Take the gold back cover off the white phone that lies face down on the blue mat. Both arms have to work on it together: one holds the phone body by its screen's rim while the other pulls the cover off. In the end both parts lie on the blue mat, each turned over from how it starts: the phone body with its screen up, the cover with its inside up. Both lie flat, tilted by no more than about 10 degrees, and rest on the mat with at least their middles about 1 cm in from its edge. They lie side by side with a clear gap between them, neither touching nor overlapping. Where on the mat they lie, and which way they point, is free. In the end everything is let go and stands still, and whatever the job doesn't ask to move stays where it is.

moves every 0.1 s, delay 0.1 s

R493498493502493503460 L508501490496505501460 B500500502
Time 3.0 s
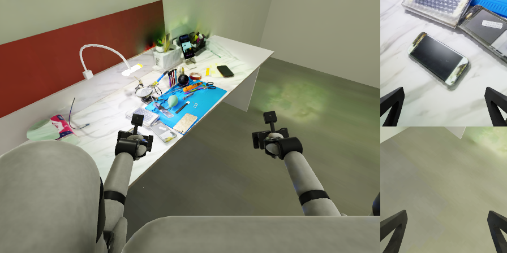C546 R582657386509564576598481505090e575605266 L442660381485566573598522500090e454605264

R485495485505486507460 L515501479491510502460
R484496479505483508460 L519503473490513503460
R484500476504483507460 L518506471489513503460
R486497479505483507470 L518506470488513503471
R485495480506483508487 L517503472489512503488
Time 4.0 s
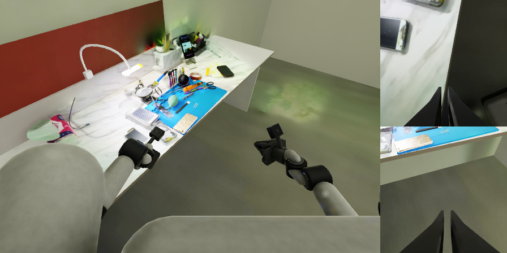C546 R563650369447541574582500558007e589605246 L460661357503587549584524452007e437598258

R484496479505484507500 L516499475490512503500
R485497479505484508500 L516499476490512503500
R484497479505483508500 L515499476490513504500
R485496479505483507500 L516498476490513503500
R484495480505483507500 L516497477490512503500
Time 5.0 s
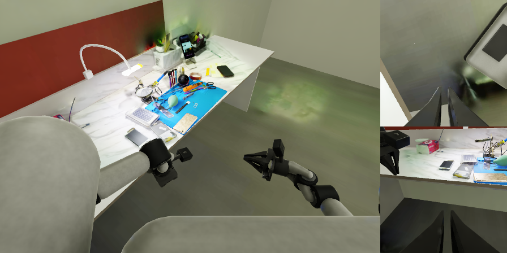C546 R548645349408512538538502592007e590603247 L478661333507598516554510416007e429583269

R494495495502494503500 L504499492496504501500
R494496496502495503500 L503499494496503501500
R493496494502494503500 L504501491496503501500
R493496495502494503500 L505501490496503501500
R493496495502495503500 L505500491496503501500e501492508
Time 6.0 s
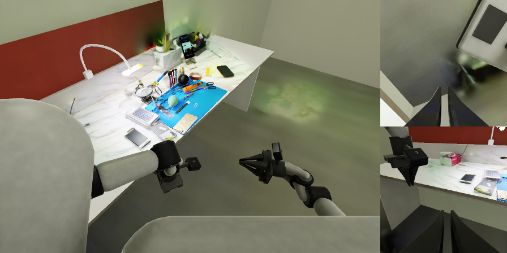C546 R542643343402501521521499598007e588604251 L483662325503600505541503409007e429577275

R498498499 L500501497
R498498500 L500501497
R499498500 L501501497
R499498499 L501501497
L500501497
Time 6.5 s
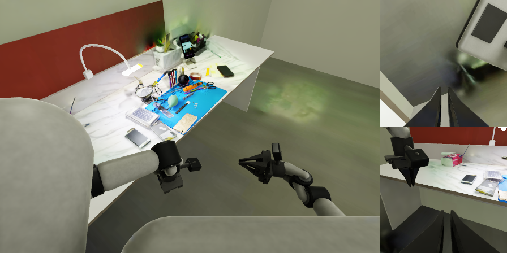C546 R542643343402501521521499598007e588604251 L483662325503600504541502409007e430576276

L501500498
L500500498
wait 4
B504497502
B508494505
B511491507
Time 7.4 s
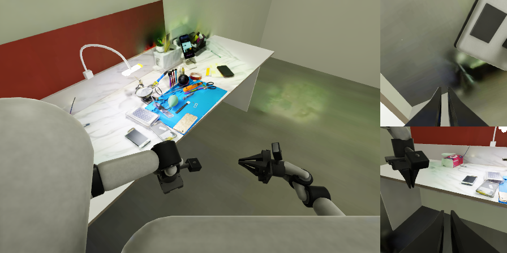C546 R542642344402501520520499598007e588604252 L483662325503600503541501409007e430576276

B514489508
B515488509
B515488509
B515488509
B515488509
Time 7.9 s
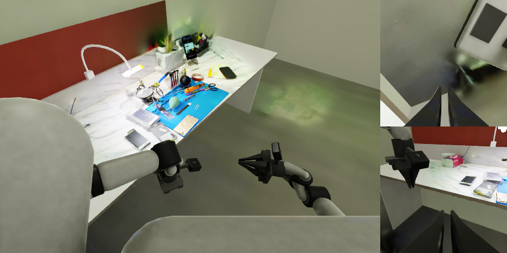C547 R541643344402501521521499598007e587604251 L482662326503600503541501409007e429577277

B515488509
B515488509
B515489509
B515489509
B515489509
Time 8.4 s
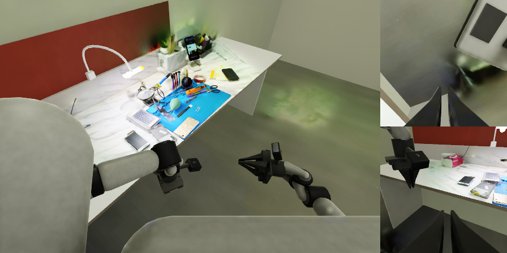C546 R542641343402501521521499598007e587602251 L483660326503600503540501408007e429575277

B515488509
B515488509
B515488509
B515488509
B515488508
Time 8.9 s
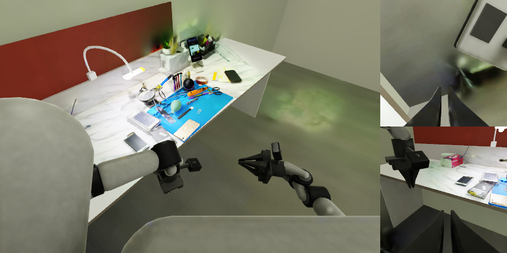C546 R542642345402501521521499598007e587604252 L483661327503600503541501409007e429576278

B515488508
B515488509
B515488509
B515488509
B515488509
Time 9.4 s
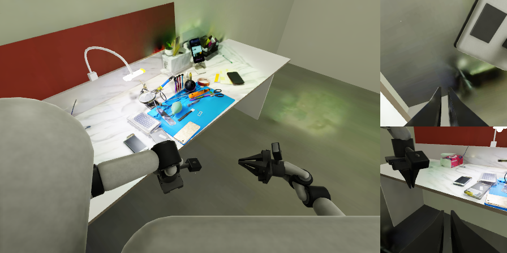C546 R543640347402501521521499598007e589601255 L484659329503600503541501409007e431574281

B515488509
B515488509
B515488509
B515488509
B515488508
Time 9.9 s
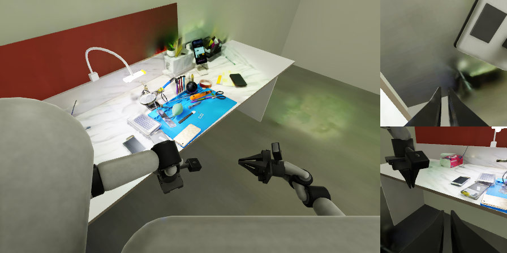C546 R543639343402501522522499598007e587601250 L483658326503600503540501408007e430573278

B515488508
B515488509
B515488509
B515488509
B515488509
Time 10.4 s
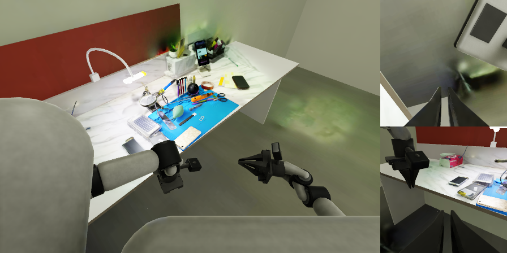C546 R541641344402501521521499598007e587602251 L482660326503600503540501409007e429575277

B515489509
B515489509
B515488509
B515488509
B515488509
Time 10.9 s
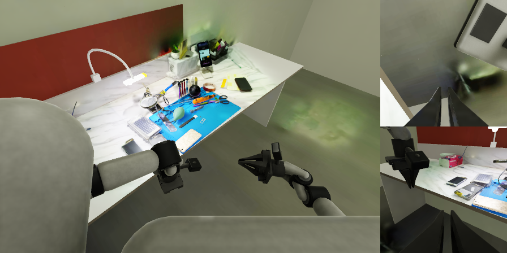C546 R540641345403501522522499597007e585603252 L481660328503600503539501408007e427575280

B515488508
B515488508
B515488509
B515488509
B515488509
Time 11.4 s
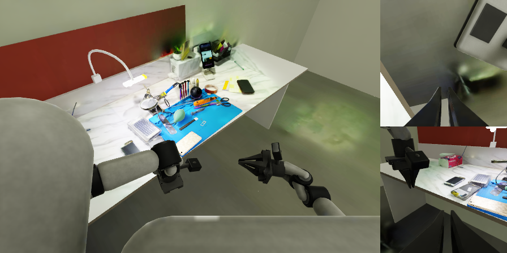C546 R545641344402501521521499598007e590603251 L485661326503600503541501409007e432575277

B515488509
B515488509
B515488509
B515488509
B515488509
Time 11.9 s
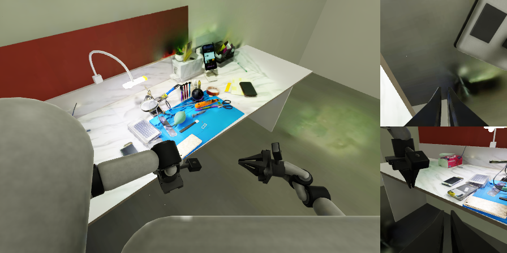C546 R543641345402501521521499598007e588603253 L484660327503600503541501409007e430575279

B515488509
B515488508
B515488508
B515488509
B515488509
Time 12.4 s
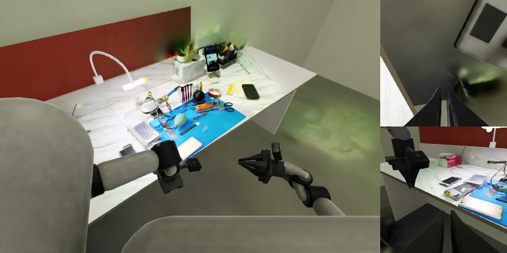C546 R542639342402501522522499598007e587600249 L483658325503600503540501408007e429573277

B515488509
B515488509
B515488509
B515488509
B515488509
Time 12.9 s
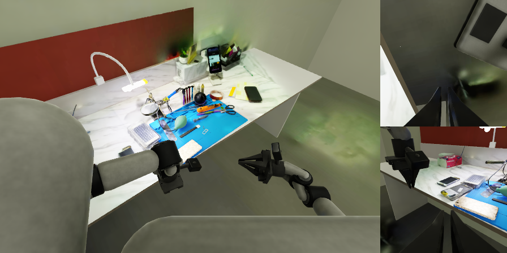C546 R542640343402501522522499598007e587602250 L483659326503600503540501408007e429574277

B515488509
B515488509
B515488509
B515488508
B515488508
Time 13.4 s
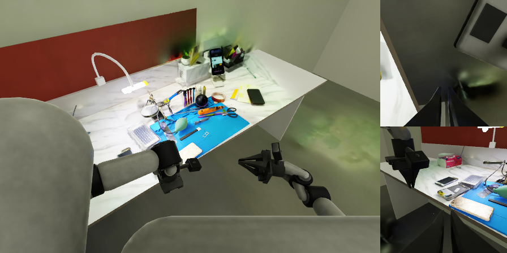C546 R543636345402501522522499598007e588598252 L484656327503600503540501408007e430570279

B515488509
B515488509
B515488509
B514488509
B514488509
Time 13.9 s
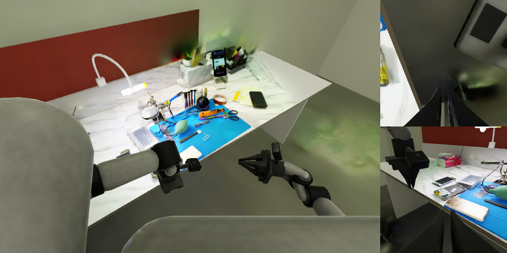C546 R543640343402501521521499598007e589602251 L484660325503600503541501409007e431574276

B514488509
B515488509
B515488509
B515488508
B515488508
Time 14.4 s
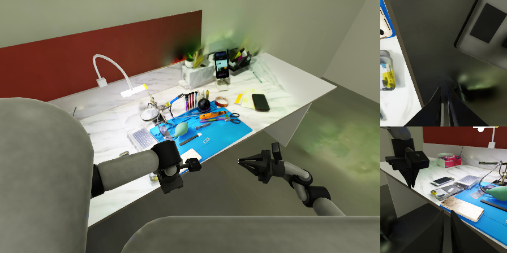C546 R540642344402501521521499598007e585604251 L481661326503600503541501409007e427576277

B515488509
B515488509
B515488509
B515488509
B515488509
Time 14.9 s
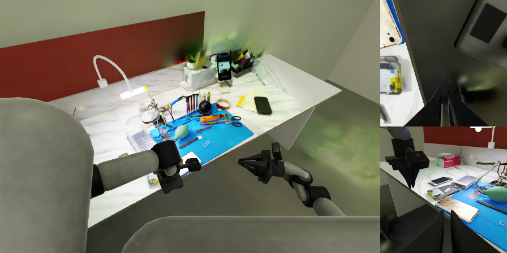C546 R543642344402501521521499598007e589603252 L484661326503600503541501409007e431576277

B515488509
B515488509
B515488509
B515488509
B515488509
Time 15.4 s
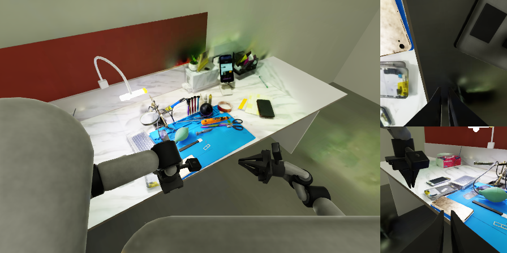C546 R547640345402501521521499598007e593602252 L488659327503600503541501409007e435574278

B514488509
B514488509
B514488508
B515488508
B515488509
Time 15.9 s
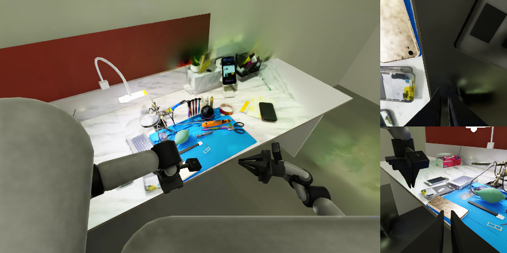C546 R543642344402501521521499598007e588603252 L484661327503600503540501409007e430576278

B515488509
B515488509
B515488509
B515488509
B515488509
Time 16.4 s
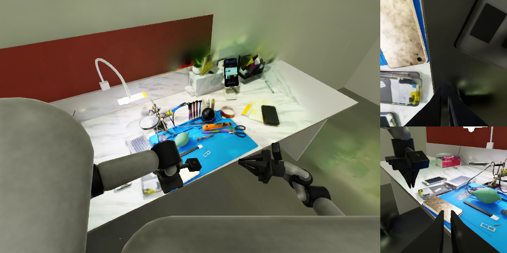C546 R542640346402501521521499598007e588601253 L483659328503600503541501409007e429574279

B515488509
B514488508
B514488509
B514488509
B515488509
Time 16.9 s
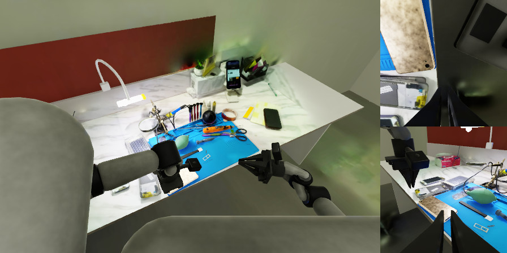C546 R538639347402501521521499598007e584601255 L479659329503600503541501409007e426573280

B515488509
B515488509
B515488509
B515488509
B515488509
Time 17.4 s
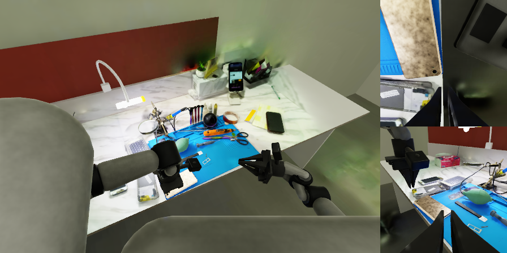C545 R542638346402501521521499598007e587600253 L483657328503600503540501409007e429572280

B515488508
B514488509
B514488509
B514488509
B515488509
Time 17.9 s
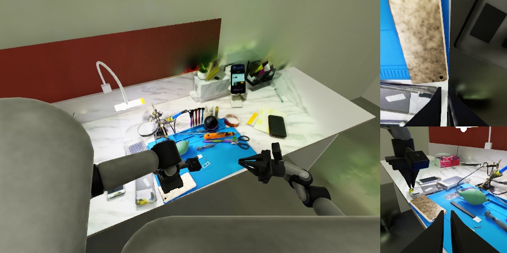C546 R541639344402501522521499598007e586601252 L482658327503600503540501408007e428573279

B515488509
B515488509
B515488509
B515488509
B515488509
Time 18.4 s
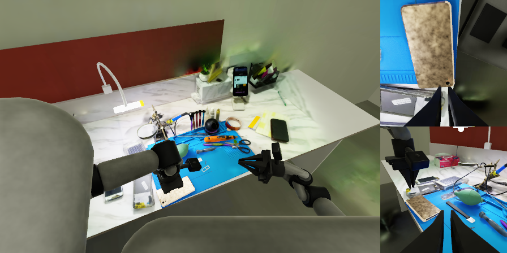C546 R540642344402501521521499598007e586604252 L481662326503600503541501409007e427576278

B514487508
B514487508
B514488509
B515488509
B515488509
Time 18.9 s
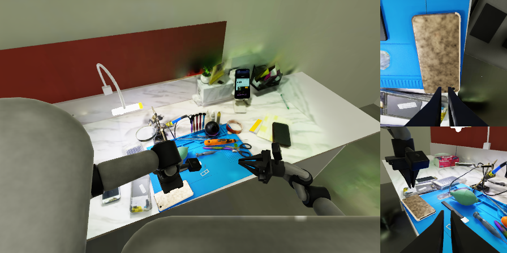C547 R545639344402501521521499598007e590601252 L485659327503600503541501409007e432574278

B515488509
B515488509
B514488509
B514488509
B510491506
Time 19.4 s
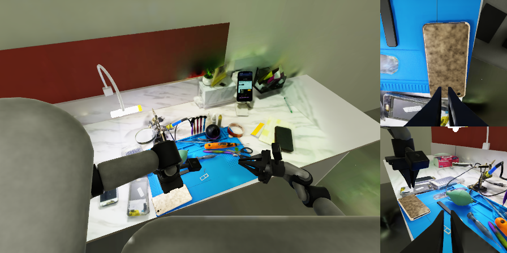C546 R546640347402501520520499598007e592602254 L487659328503600503541501409007e433574279

B507494503
hold
hold
hold
hold
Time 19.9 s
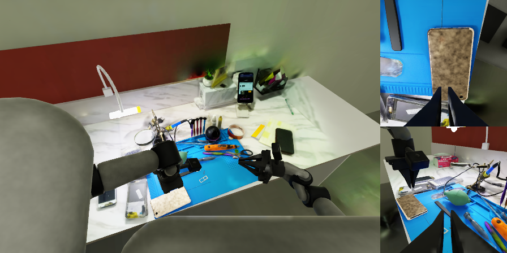C546 R542638346402501521521499598007e587600253 L483657328503600503540501409007e430572280

L500506498500500501540
L499512497500499501540
L497515496500499501540
L496516496500499502540
L497515500501500502535
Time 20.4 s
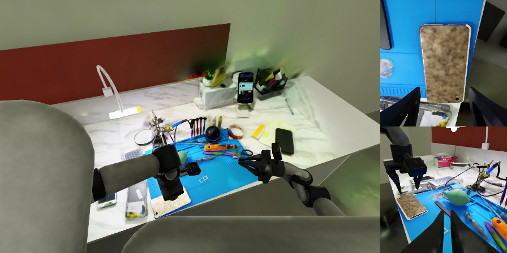C546 R542638346402501521521499598007e587600253 L482661326502600501542500409062e430574279

L499515499501500501518
L498515499502500501505
L497516498
L497515498501499501500
L498513500
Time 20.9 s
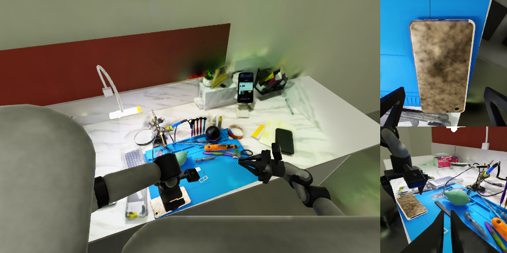C546 R542638346402501521521499598007e587600253 L481669324501600500542500409088e432577278

L499510502e504501503
L499508503e503499504
L499507503
L501507503
L501508502
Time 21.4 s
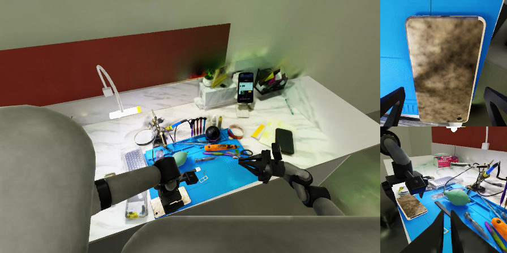C546 R542638346402501521521499598007e587600253 L480673324500600501543501410088e433578278

L500508502
L500505501
L499502502
L499501503
L499501503
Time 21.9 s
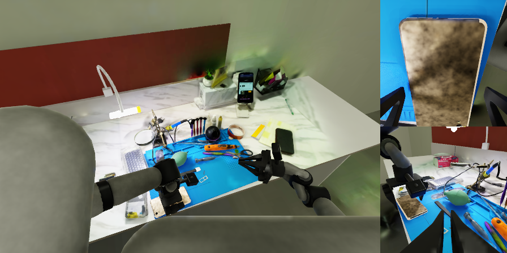C546 R542638346402501521521499598007e587600253 L481675324501600500543500410088e434579278

L499501503
hold
hold
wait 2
L500500500500500501495
L500500500500500501495
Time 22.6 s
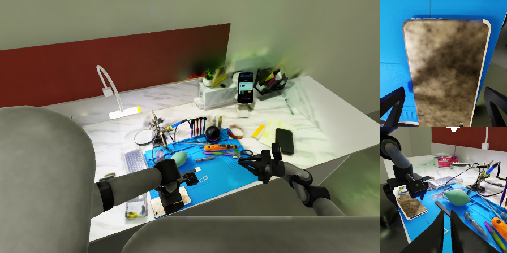C546 R542638346402501521521499598007e587600253 L481675325500600502543502410087e434579278

L500500500500500500494
L499500500500500500494
L499500499499500501494
L500500500500500500494
L500500499500500500494
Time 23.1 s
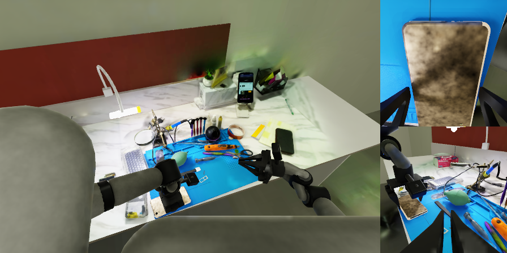C546 R542638346402501521521499598007e587600253 L481675325500600502543502410075e434580278

L500499500500500500494
L500499501500500500494
L500499501500500500494
L500500500500500500495
L500500500500500500507
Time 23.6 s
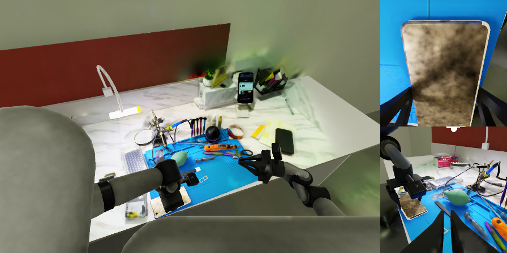C546 R542638346402501521521499598007e587600253 L481676324500600502543502410070e434579278

L500488500
L500475500500500498500
L504469503502500493500
L502472503503501491500
L505479503504501488500
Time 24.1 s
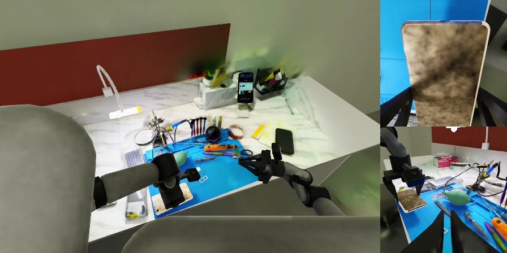C546 R542638346402501521521499598007e588600253 L483666325506600504542501409070e430576277

Re505496504 L511485503504502485500
Re506496505 L513490502504503484500
R501500502 L513491502504503483500
R502500502 L514490502504502482500
L515490502504503482500
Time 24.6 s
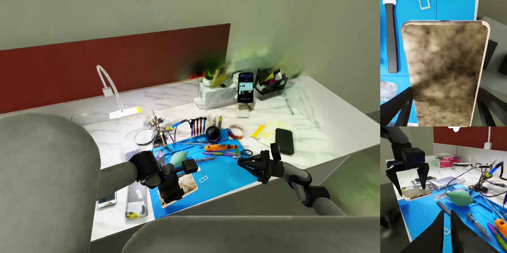C546 R542638345402500520520500598007e589599255 L489658329536592514538499407070e422571270

R493500499501495500540 L516491501504503481500
R485501496501490500540 L516491501504503481500
R480500494501488501540 L514491502504503482500
R478500494500488501540e499494521 L513492502503503482500
R480502493500487500536e500492523 L513492503504503482500
